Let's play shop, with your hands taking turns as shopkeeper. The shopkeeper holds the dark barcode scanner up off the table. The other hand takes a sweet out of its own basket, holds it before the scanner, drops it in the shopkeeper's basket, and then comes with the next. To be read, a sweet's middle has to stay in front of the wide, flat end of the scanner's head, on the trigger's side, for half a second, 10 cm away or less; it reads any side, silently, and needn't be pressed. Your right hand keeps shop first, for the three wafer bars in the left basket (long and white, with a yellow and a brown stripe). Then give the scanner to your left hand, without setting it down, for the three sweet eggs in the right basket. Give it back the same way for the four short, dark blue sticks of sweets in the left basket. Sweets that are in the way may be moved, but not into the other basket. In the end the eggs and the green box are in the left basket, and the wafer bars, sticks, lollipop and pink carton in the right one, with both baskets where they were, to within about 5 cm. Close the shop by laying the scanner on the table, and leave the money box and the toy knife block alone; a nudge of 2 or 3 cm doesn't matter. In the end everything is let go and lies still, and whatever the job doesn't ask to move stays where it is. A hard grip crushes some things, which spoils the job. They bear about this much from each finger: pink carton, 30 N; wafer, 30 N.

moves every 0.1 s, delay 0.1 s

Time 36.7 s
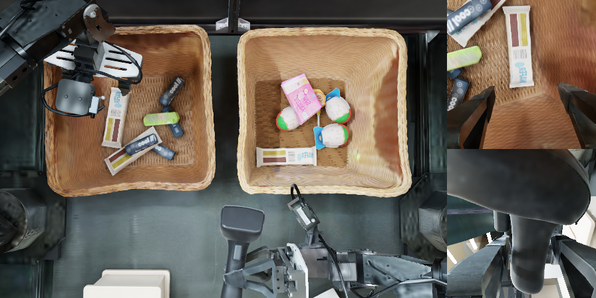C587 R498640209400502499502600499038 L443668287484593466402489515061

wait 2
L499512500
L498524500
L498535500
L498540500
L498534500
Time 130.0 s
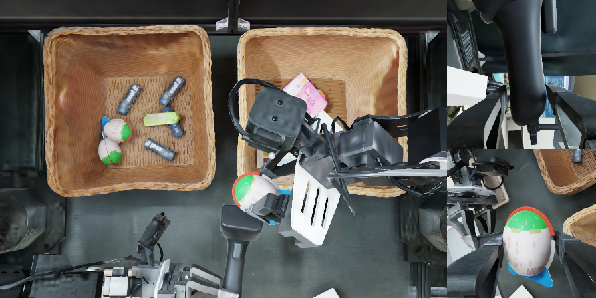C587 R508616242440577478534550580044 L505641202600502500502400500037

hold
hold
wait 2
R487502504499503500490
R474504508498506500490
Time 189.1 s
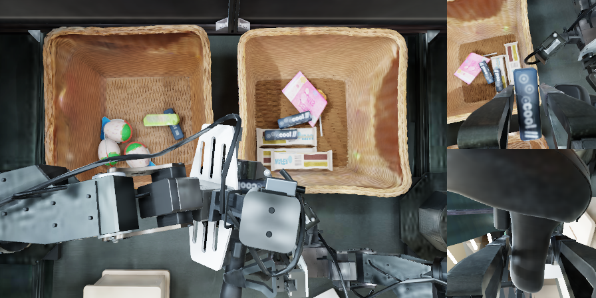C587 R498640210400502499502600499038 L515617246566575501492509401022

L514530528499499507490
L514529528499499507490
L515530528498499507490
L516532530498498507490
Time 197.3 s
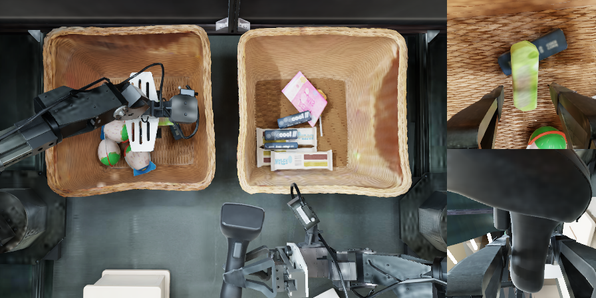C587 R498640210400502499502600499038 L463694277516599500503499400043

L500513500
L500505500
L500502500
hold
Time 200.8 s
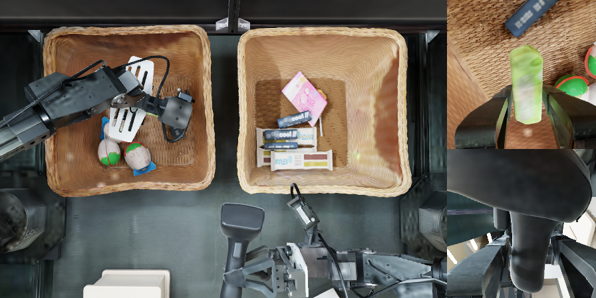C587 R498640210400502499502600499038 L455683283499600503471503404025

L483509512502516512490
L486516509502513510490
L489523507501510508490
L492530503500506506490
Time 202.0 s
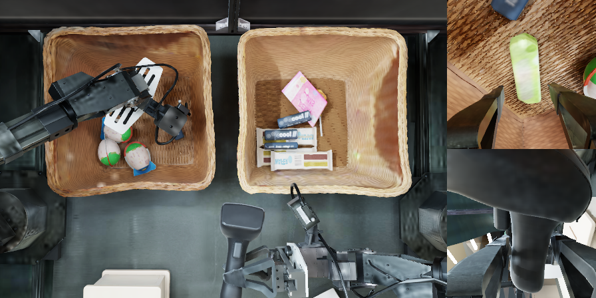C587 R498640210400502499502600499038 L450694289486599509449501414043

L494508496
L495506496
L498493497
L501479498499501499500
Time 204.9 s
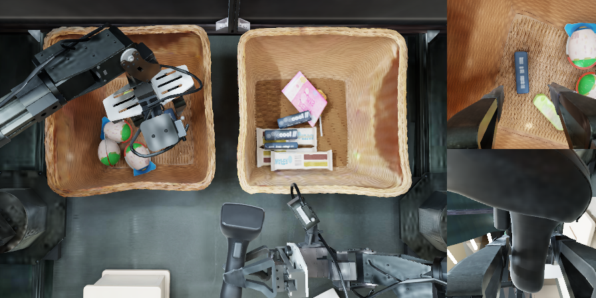C587 R498640210400502499502600499038 L472670274513594468409499459043

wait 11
L500512500498500500500
L500524500497501499500
L499538499495500499500
L497547498494500500500
L496543497494499501500
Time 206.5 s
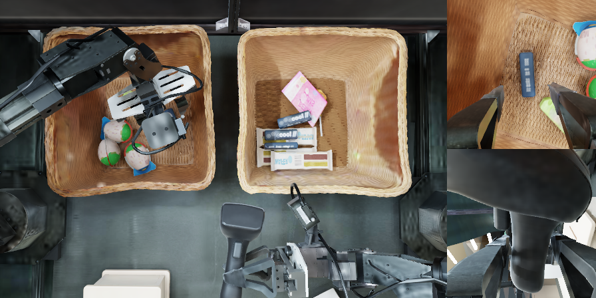C587 R498640210400502499502600499038 L473676275516593466408501460043

L496543496495500501500
L496546496495500501500
L496541496496499502500
L495537495497499502500
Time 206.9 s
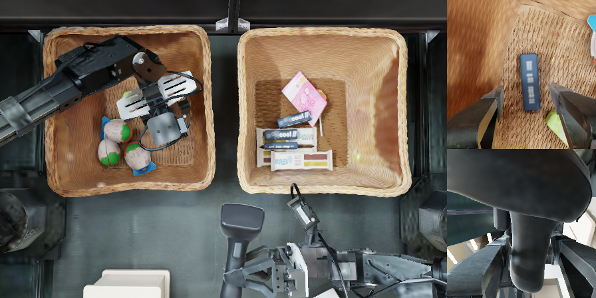C587 R498640210400502499502600499038 L473688275518591463408502460043

L496536495497500502500
L495529494497500502500
L495522495498500502500
L495514495498500502500
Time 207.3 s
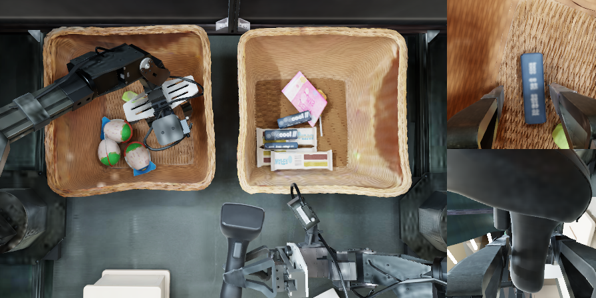C587 R498640210400502499502600499038 L473697275518591462408502460043

L494511494498500503500
L494509494497500503500
L494509494497500503500
L495508494498500503460
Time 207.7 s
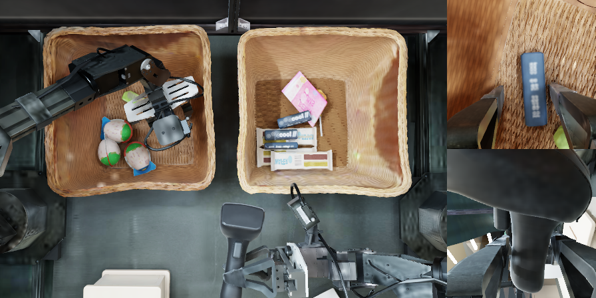C587 R498640210400502499502600499038 L473698275518591462408502460043

L495507495498499502460
L496506496498500502472
L496505496499500502479
L497505496499500502480
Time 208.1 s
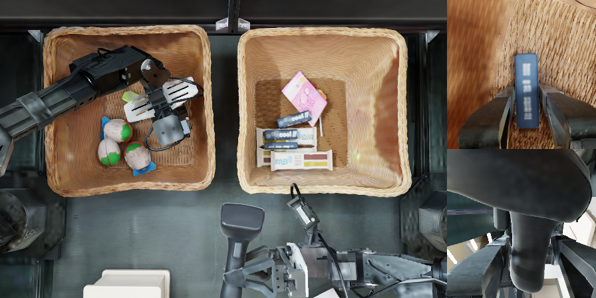C587 R498640210400502499502600499038 L473699275518591462408501460022

L497504497499500501480
L497489497
L497474496499499501490
L501453495499496499490
L507435498501494495490
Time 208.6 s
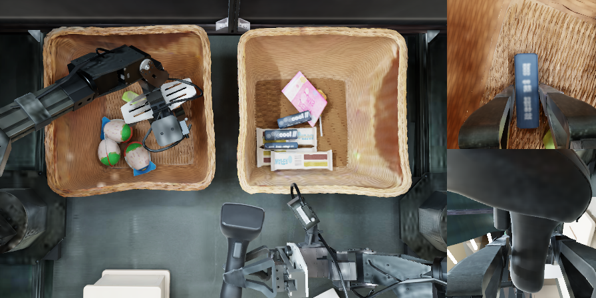C587 R498640210400502499502600499038 L471696273515590459409497458022

L512425498502491491490
L515421498502489489490
L516420496502488489490
L516420495502488489490
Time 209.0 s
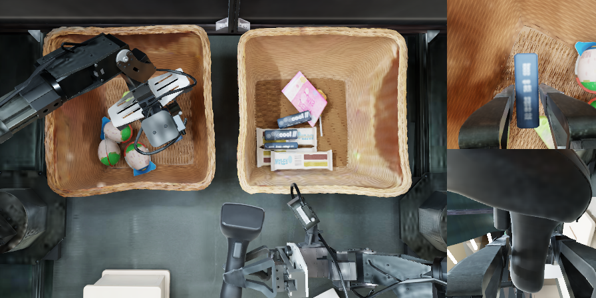C587 R498640210400502499502600499038 L473674271525589461415501448022

L521423491502488488490
L525426485502488488490
L534433476502488488490
L539437470502489488490
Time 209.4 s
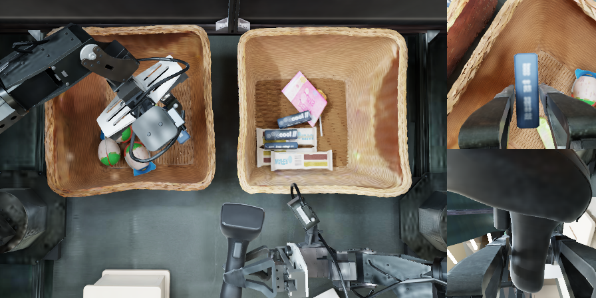C587 R498640210400502499502600499038 L480650267541585468427509432022

L543440466502489488490
L545441464502488488490
L546441464503488487490
L545441464503489487490
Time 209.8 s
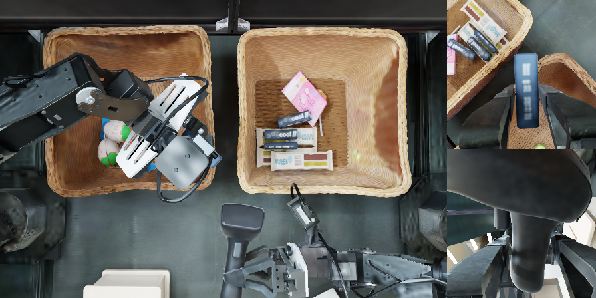C587 R498640210400502499502600499038 L493637257551582474439514422022

L540445467503490488490
L536449470502491489490
L528459480502493491490
L521470487502495493490
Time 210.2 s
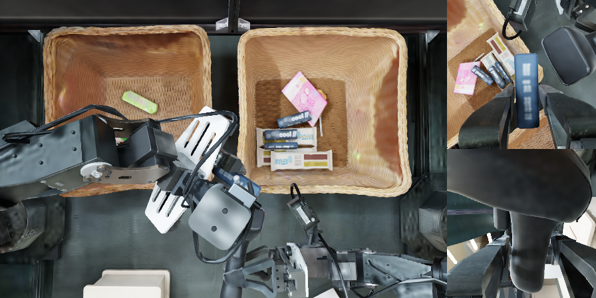C587 R498640210400502499502600499038 L506622246561577483451520415022

L512481495502497495490
L508485498502499495490
L505488499501500496490
L505487499501500496490
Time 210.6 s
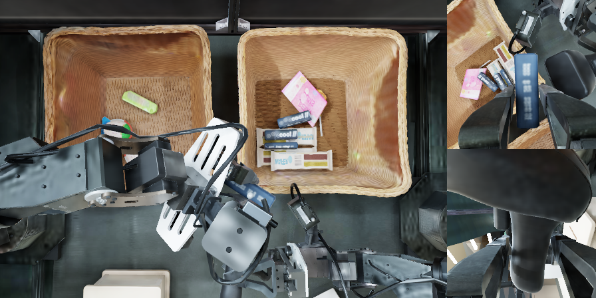C587 R498640210400502499502600499038 L509619244564576486455522414022

L504487499501500496490
L504488499501500496490
L503491499
L502493499
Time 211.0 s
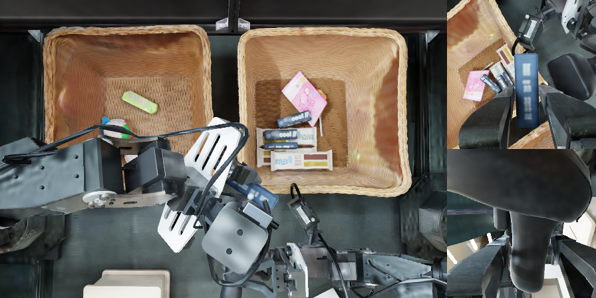C587 R498640210400502499502600499038 L510618244565575486455523414022

L501495499
L500497499
hold
hold
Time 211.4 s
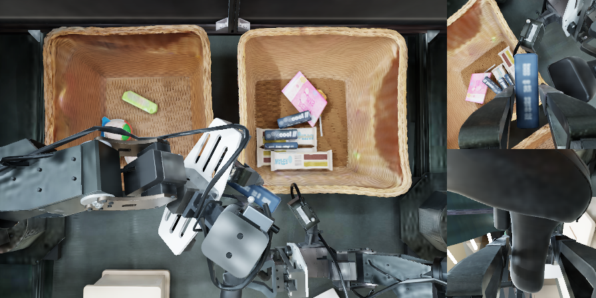C587 R498640210400502499502600499038 L510616244566574486455524414022

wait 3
L505505510499498502490
L510511519499496503490
L516520528498494506490
L518525536498492507490
L516523534498493507490
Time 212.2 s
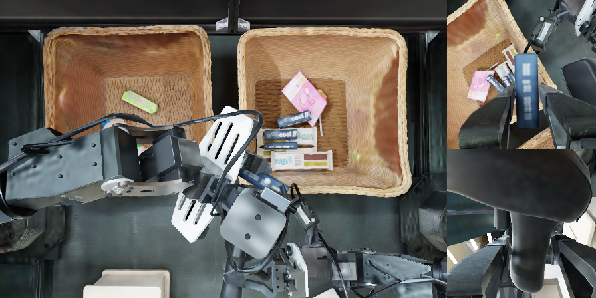C587 R498640210400502499502600499038 L514619249564576488458522412022

L516523533498493507490
L517524533498493507490
L518524535498492507490
L518528534498492507490
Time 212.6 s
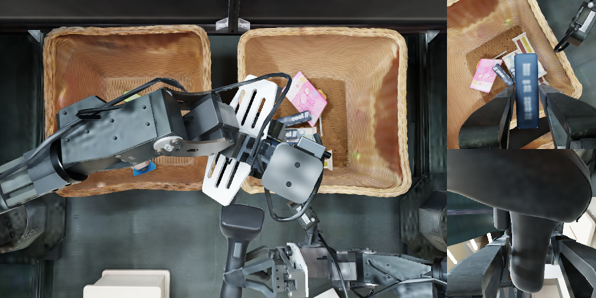C587 R498640210400502499502600499038 L520626259560580492464517408022

L517531531497492507490
L513528525498493506490
L511531518498493507490
L509537513498492507490
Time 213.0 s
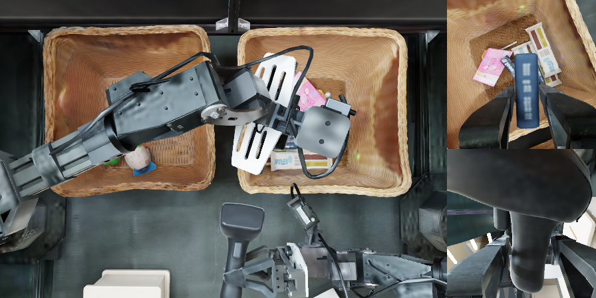C587 R498640210400502499502600499038 L527636269554584495473511404022

L507535509498493507490
L506536504498493506490
L506539497498493506490
L505543493498494506490
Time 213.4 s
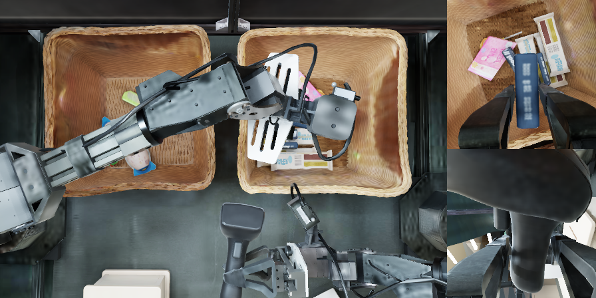C587 R498640210400502499502600499038 L529646272549587498481508402022

L504547491498494507490
L504548492498494508490
L503549492498494508490
L502548492498494508490
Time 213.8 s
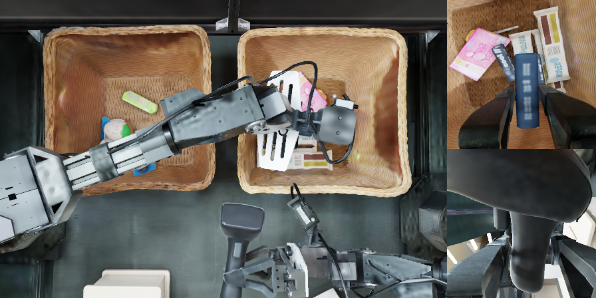C587 R498640210400502499502600499038 L531660269543590499489504401022

L502548493498494507490
L502545493498495507490
L501544494498496506490
L500544495499496506490
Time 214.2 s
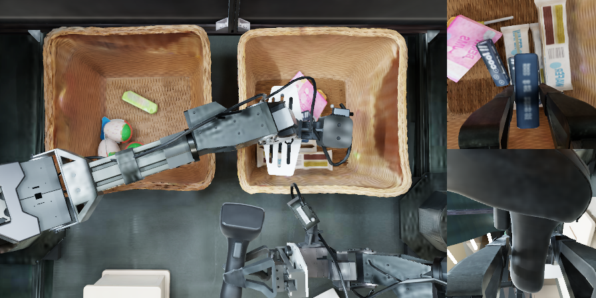C587 R498640210400502499502600499038 L533675267537593500497501400022

L499534497500497504490
L498526497500499503490
L497514498500500502518
L496506499500500502518
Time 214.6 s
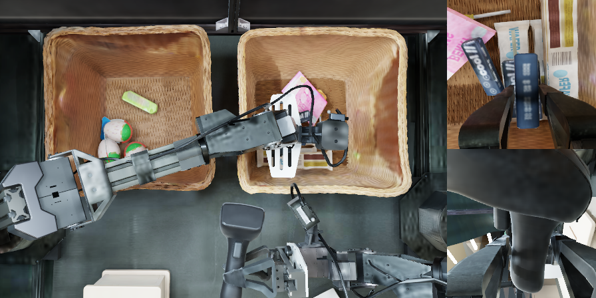C587 R498640210400502499502600499038 L534684266535594500500500400022

L494491500500500501516
L492478501
L487459504501499498500
L484440508502498495500
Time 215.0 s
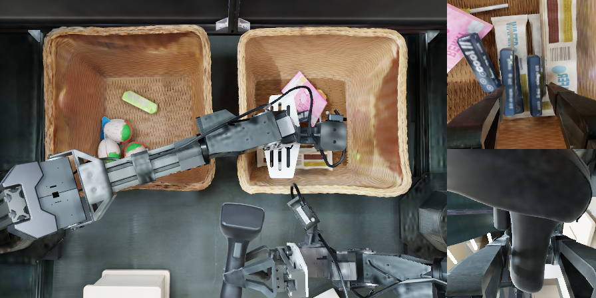C587 R498640210400502499502600499038 L532683265533594500500500400039

L479430512503498493505
L474431515504497493505
L469435516504497493505
L467437514504497492500
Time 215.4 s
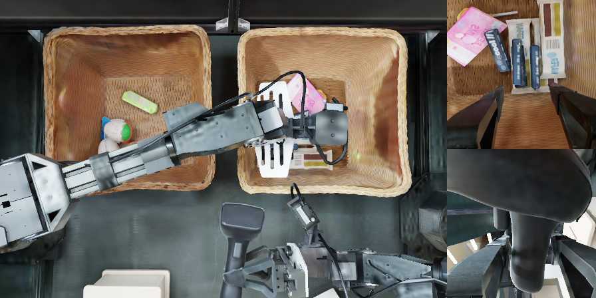C587 R498640210400502499502600499038 L527661268540591503502503400044

L461448508504497493500
L456456503504497492500
L455472496503498493505
L455484492503498495505
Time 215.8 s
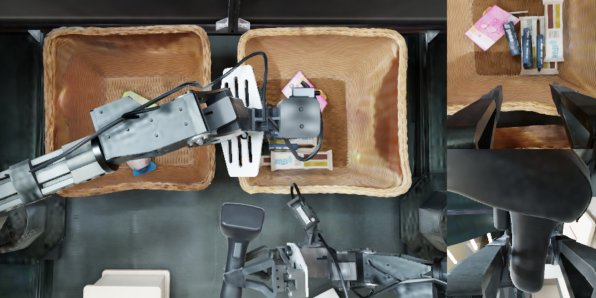C587 R498640210400502499502600499038 L515644269549587509506506400046

L456492490503498496500
L456496489503498496500
L457498488502498496500
L457500488502498496500
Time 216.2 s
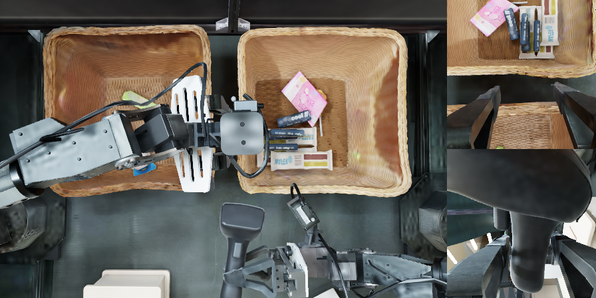C587 R498640210400502499502600499038 L501638265555583513509509401050

L469502492
L469504491501498498506
L465505489501498498506
L460503488502498498500
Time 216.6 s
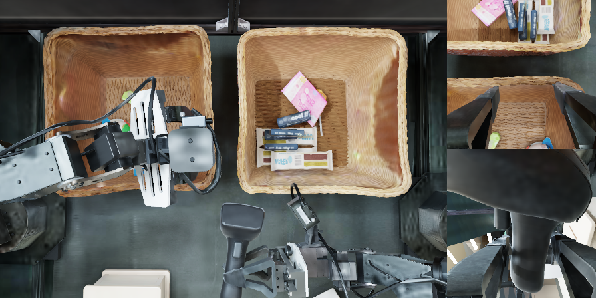C587 R498640210400502499502600499038 L489636261559579515512510401054

L471505491
L471506490501499499500
L467507488501499498500
L462505486502499498500
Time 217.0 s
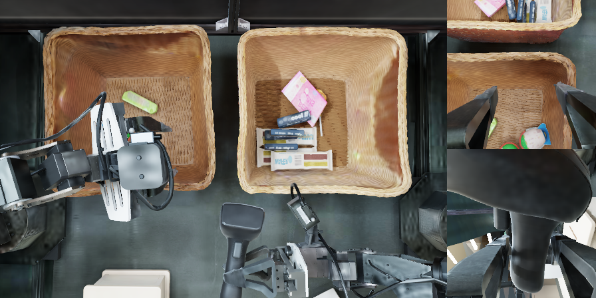C587 R498640210400502499502600499038 L478634257563576518515512402055

L472507490
L472509490501500500505
L468509488501499499505
L464508487501499499500
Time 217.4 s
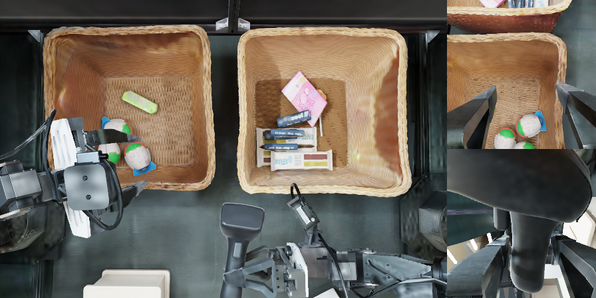C587 R498640210400502499502600499038 L467632253566572521516513402058

L473509490
L478511492501499502500
L480512493500499502500
L482511494501500502500
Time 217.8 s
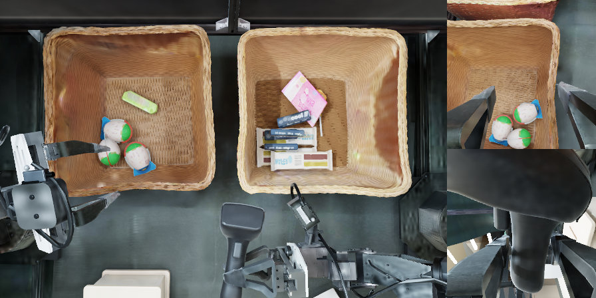C587 R498640210400502499502600499038 L457631249570568523519514403059

L485512496500500502500
L488514496500500503500
L491513497500500503500
L492513498500499504500
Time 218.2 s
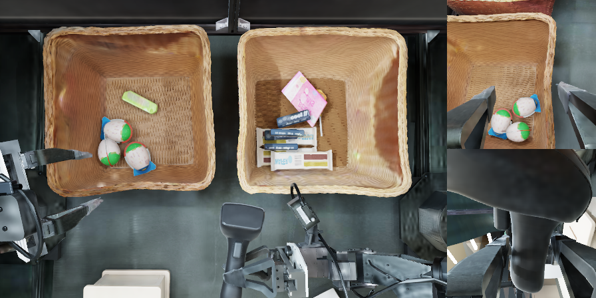C587 R498640210400502499502600499038 L452630247572565525520515403059

L493513498499499504500
L493513498500500504500
L493513498500500504500
L496513499499500504500
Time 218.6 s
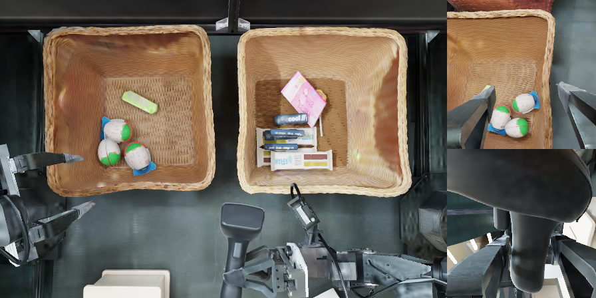C587 R498640210400502499502600499038 L449629246572564526521515403059

L499514500499500505500
L501514501499500505500
L501514502500500505500
L501514502500500505500
L501514502499500505500
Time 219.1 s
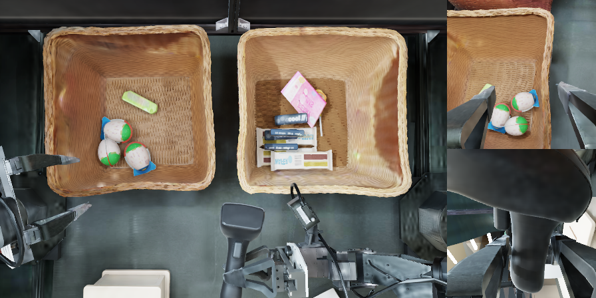C587 R498640210400502499502600499038 L448630246572564526521515403059

L502510501499500504500
L501507501
L500504501
L500502500
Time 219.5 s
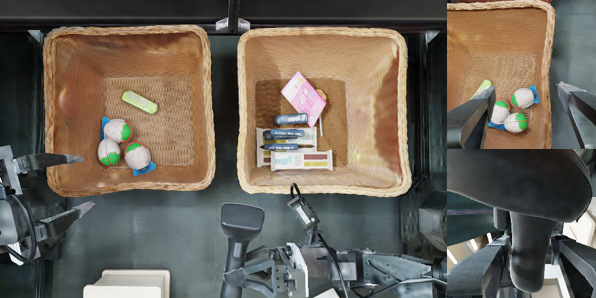C587 R498640210400502499502600499038 L448632246570567525520515403059

hold
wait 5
R503505499502499496490
R505510500504499492490
R509515499506497487490
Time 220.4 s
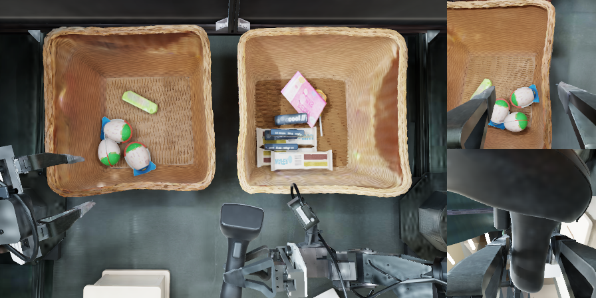C587 R498642209400507498507600501038 L448633246569568525520515403059

R512519499508496483490
R513521499509495481490
R514523501509495480490
R514522501509495480490
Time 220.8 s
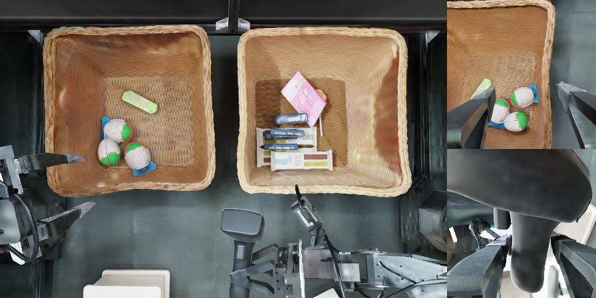C587 R502649208404526494525596510038 L448633246569568525520515403059

R513520501509494481490
R511518501509494481490
R510517501509494481490
R510516500508493481490
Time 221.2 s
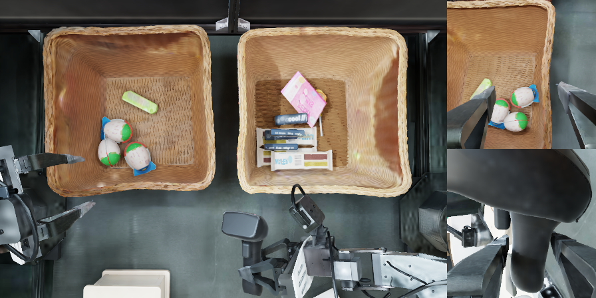C587 R507658208414550491547585524038 L448633246569568525520515403059

R511516500508493481490
R511517500508493481490
R510518502508493481490
R509520502508493480490
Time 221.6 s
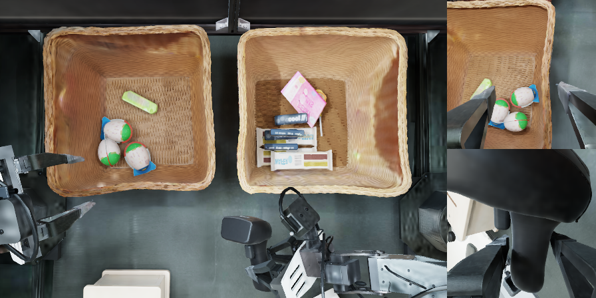C587 R512665207429569490562569538038 L448633246569568525520515403059

R509519501508493479490
R509518501507492479490
R510519500507492480490
R510519500506492480490
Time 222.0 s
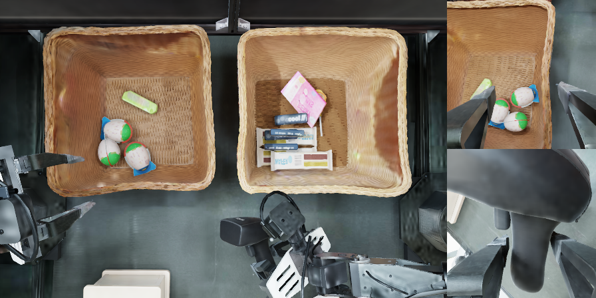C587 R516672207449586491572548550038 L448633246569568525520515403059

R510518500506492479490
R510516499506491479490
R510516498506491479490
R509516497505491480490
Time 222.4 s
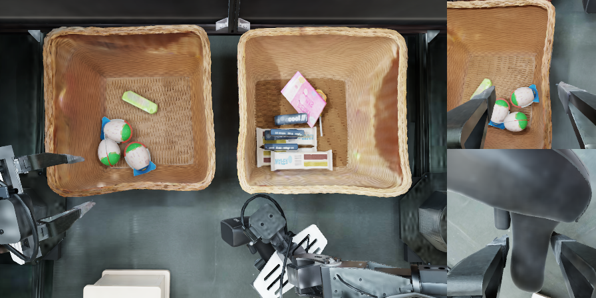C587 R520678208473596495575525561038 L448633246569568525520515403059

R510517497505492480490
R509522497504493483490
R507526497503495486490
R505531498502497491490
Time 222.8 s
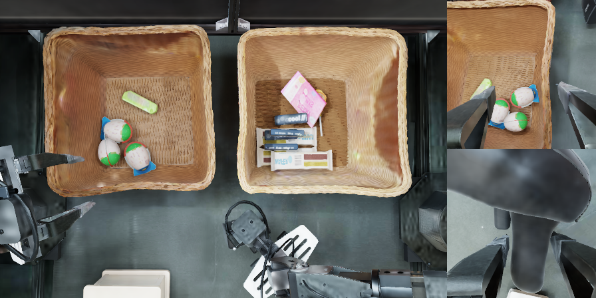C587 R524686207495600499572504569038 L448633246569568525520515403059

R502533499501498495490
R501529499
R502525499
R504517499
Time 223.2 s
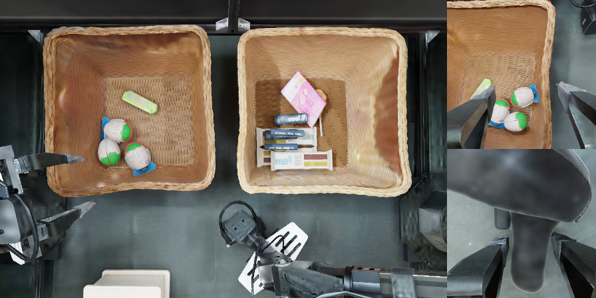C587 R524696207500600500571500571038 L448633246569568525520515403059

R504510499
R504505499
R504503499
R504501499500500498526
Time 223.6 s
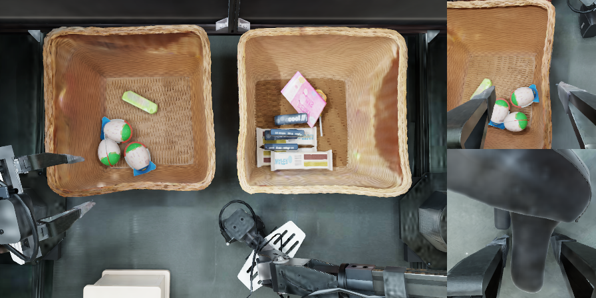C587 R523699207500600500571500571038 L448633246569568525520515403059

R505501500501500498526
R504501499500500498522
R503501499500500499505
R502501499
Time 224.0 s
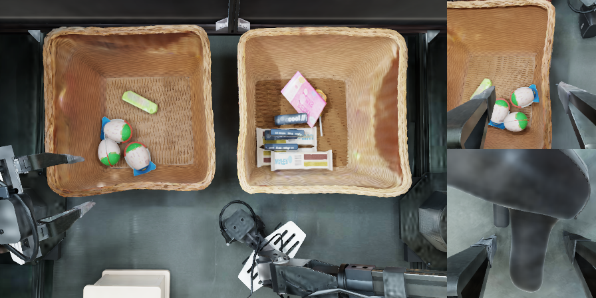C587 R524699207501600500570499571061 L448633246569568525520515403059

R502501500
hold
R502489500
R501478500
R499462500
R495449499
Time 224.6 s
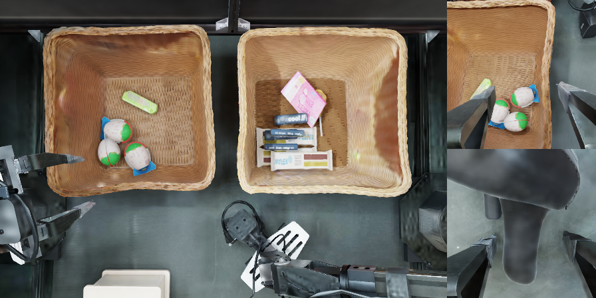C587 R526697207504600501570497571062 L448633246569568525520515403059

R493441499500501503500
R494439499
R495444499500501503500
R495451500
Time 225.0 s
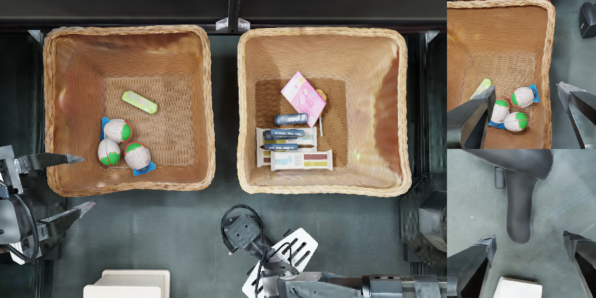C587 R526680207504600501571496571062 L448633246569568525520515403059

R495463500499500503500
R495472500499500503500
R495481500
R495487501
